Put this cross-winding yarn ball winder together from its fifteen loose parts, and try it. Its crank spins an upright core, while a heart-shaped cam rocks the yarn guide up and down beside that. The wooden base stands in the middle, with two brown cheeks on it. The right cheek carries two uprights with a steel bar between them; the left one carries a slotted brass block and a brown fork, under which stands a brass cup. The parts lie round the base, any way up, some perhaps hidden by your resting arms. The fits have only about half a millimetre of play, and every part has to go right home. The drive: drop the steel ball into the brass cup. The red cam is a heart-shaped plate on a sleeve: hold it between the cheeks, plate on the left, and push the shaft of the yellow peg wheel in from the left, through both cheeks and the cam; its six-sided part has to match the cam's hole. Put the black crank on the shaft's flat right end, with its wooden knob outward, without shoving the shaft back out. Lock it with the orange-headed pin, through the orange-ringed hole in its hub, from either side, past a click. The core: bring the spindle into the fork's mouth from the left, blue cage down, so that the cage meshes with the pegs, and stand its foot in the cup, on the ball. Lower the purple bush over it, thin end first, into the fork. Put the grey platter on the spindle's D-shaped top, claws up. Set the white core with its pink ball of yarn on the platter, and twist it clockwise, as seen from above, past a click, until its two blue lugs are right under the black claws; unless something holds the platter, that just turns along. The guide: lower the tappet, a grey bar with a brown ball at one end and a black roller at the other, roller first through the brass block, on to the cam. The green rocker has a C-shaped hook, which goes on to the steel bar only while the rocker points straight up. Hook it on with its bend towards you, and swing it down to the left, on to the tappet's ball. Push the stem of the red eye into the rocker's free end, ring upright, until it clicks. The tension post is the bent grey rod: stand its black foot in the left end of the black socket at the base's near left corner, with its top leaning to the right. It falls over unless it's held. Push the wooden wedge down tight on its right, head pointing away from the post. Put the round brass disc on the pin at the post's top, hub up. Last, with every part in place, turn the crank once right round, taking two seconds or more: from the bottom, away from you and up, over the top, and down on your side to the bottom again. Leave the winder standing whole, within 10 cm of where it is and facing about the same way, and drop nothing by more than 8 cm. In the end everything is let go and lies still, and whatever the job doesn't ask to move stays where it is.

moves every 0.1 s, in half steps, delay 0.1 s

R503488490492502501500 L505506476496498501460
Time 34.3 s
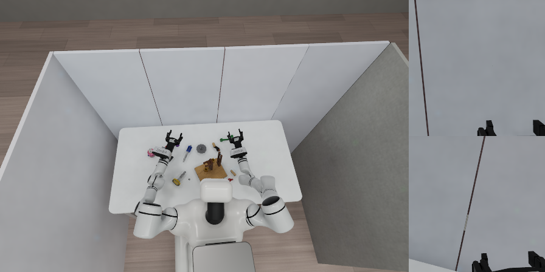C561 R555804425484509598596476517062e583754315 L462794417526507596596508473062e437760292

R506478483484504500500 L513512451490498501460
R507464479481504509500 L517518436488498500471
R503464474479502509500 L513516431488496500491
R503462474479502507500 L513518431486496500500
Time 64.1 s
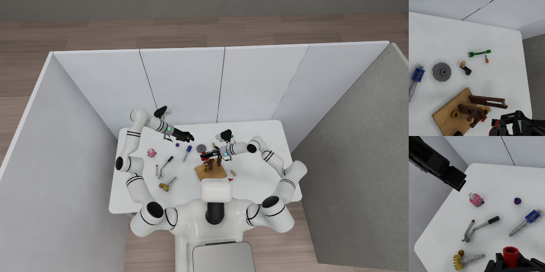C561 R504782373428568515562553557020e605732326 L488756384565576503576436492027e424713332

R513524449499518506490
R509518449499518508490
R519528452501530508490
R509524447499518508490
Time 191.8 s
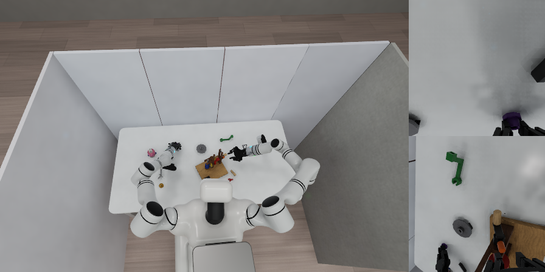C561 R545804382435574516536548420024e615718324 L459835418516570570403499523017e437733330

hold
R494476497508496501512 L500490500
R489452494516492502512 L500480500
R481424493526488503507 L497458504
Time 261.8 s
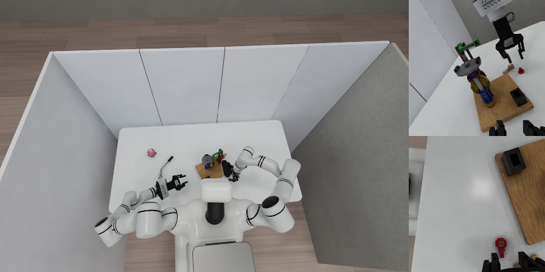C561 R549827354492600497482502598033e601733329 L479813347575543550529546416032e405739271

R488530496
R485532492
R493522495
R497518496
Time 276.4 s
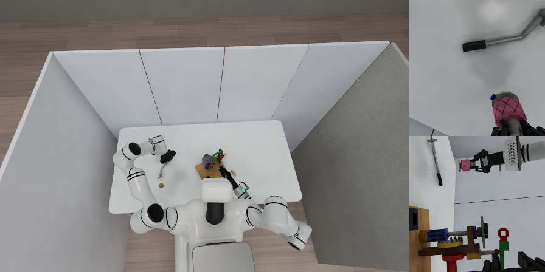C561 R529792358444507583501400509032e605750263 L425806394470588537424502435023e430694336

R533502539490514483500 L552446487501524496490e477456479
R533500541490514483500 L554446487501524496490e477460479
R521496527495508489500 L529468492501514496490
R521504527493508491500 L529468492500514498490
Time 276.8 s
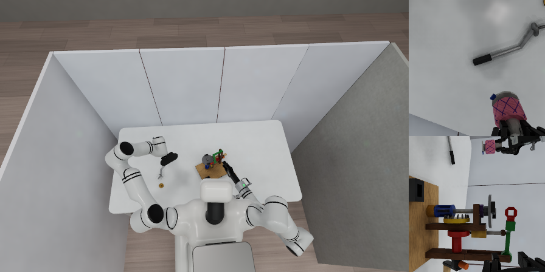C561 R535792366453519586489402516032e601750257 L435796391480589541414504448023e426684332

R530516534486512486500 L546460490500520498490
R535512541484514484500 L562452488503524496490
R523502525493508491500 L535470495502514498490
R523512525491506493500 L537472495502514498490
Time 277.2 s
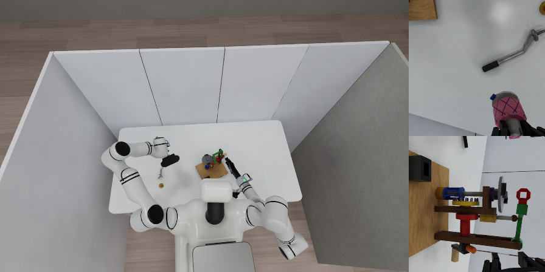C561 R539796371461530587482405525032e595752255 L443790389486589543409506459023e425679330

R530530532482506487500 L552466491500518498490
R533526543482508487500 L566458489501522496490
R521512527491506495500 L539472497502514498490
R511522524488500498500 L539476497502512500490
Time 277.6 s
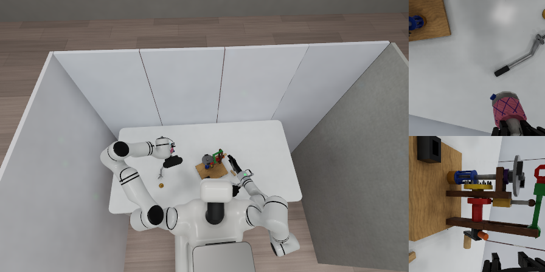C561 R544801377467542584476410536032e589756258 L453784386493589544405507470023e426675328

R510540530480494499500 L556470491502518500490
R515546536476494497500 L572464490504522499490
R515528522486496496500 L541478495502512498490e502496500
R502530516492492503500e557488556 L543480496502512500490e506500503
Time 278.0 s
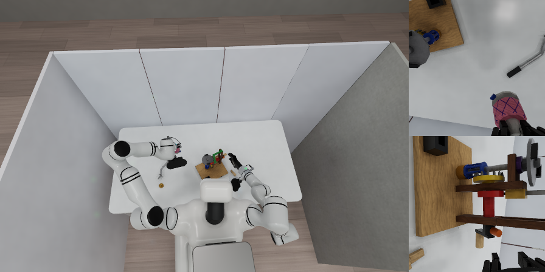C561 R546808383464553577475415546032e592758269 L463779385498589546402508480023e429672328

R496550518487486508500e588472584 L553478493502514500490
R497560522485480504500 L574474490502520498490
R506538515492488499500 L543484494502514500490
R507528511498490498500 L545488492502512500490
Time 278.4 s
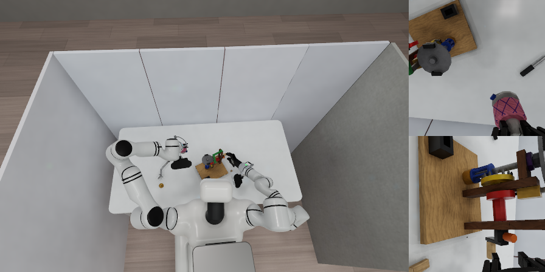C561 R544816387454556569476418551032e606752285 L473775383503588547401509490023e431671329

R493530507495490505500 L560486488502514502490
R502536512496488501500 L579482486502518500490
R507526507499490496500 L547490492502510500490
R514512502503492492500 L545498492502508502490
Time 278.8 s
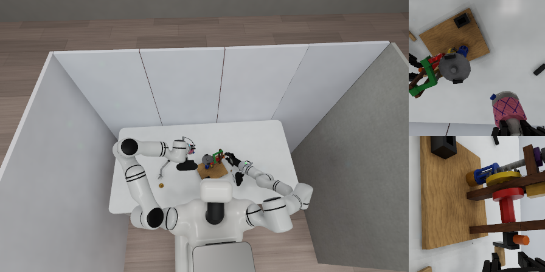C561 R542821389448557564475418552032e614741304 L485772381507588547400509499023e438671331

R506504497 L560504488503510504490
L579504482503512504490
L548502488501508504490
L542512489e538520515
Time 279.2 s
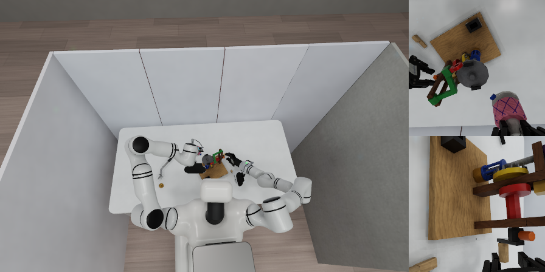C561 R543822389448557564475418552032e614738308 L495773378507587548400506504023e447672334

L542520488503502504490e550526519
L549524482501504504490
L540518485501504504490
L529510494
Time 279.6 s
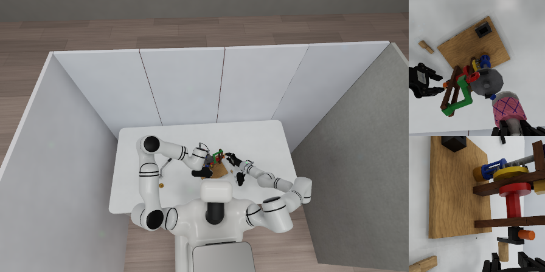C561 R543822389448557564475418552032e615738308 L504777375505587549400503505023e456675337

L523510493501500504490
L519510496
L519510494
L512508498
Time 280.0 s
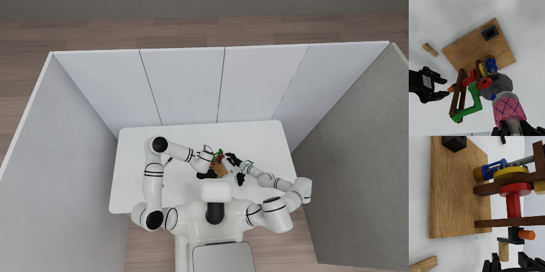C561 R543822389448557564475418552032e615738308 L507779374504587549400502505023e461677337

L512506498502500502490
L512506498
L515508496
L508506497
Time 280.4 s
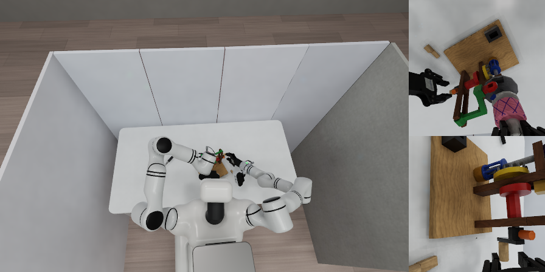C561 R543822389448557564475418552032e615738308 L510781373503587550400501504023e465679337

L504502501
hold
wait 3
R493508509
R488514517
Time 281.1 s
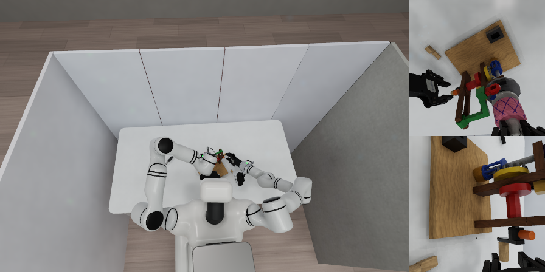C561 R543822389448557564475418552032e614738309 L510781373503587550400501504023e466679337

R483514518
R486514514
R488512511
R491508507
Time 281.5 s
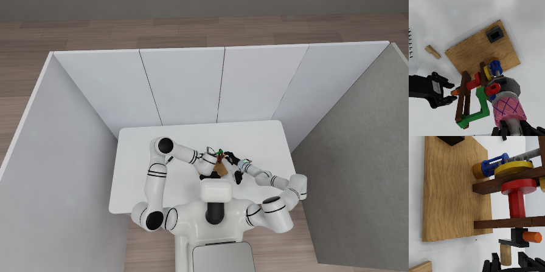C561 R541825392448557564475418552032e611739313 L510781373503586550400501505023e466679337

R491508507
R489508509
R489510509
R491506507
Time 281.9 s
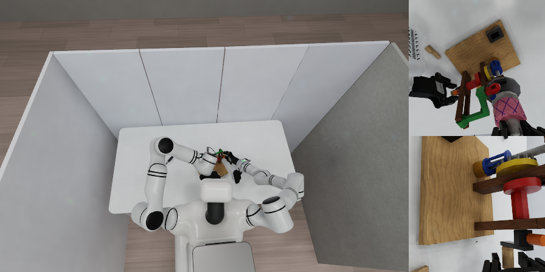C561 R539826394448557564475418552032e609740314 L510781373503586550400501505023e466679337

R496504503
hold
R498502500500500498468
R496500499500500500468
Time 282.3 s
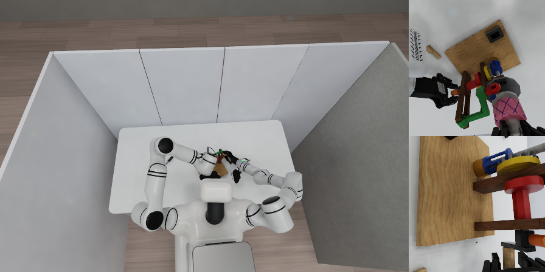C561 R539827394448557564474418552025e608740316 L510781373503586550400501505023e466679337

R496500497498500502482
R496500499500498498485
R498498500500500500485
R498500500500502502485
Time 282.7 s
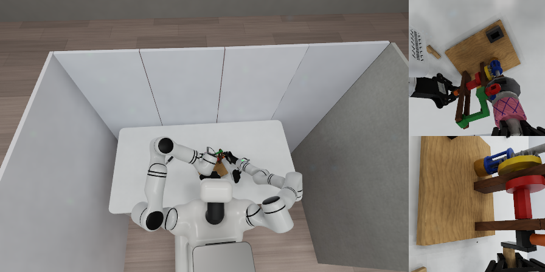C561 R539827394448557564474419552017e608740315 L510781373503586550400501505023e466679337

hold
hold
hold
hold
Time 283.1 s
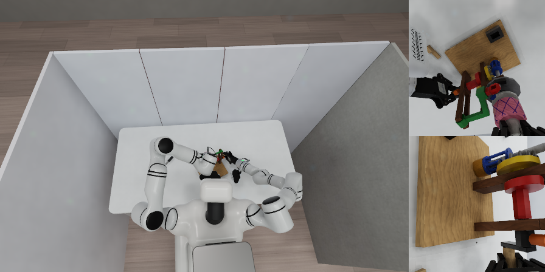C561 R539827394448557564475418552017e608741315 L510781373503586550400501505023e466679337

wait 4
L500502498500500502490
L501506496
L503512496
L500516498
